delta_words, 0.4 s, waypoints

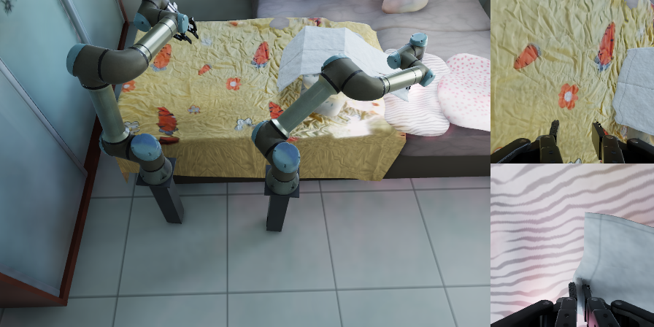R 876 1394 1336, 22 98 -2, -97 22 8, 8. L -254 1144 1412, 52 85 7, 84 -53 12, 40. Camera 2011, 0 85 52, 100 0 0

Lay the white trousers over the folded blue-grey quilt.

R right 2 down 6 tipaway 0 close 8 L right 0 open 1
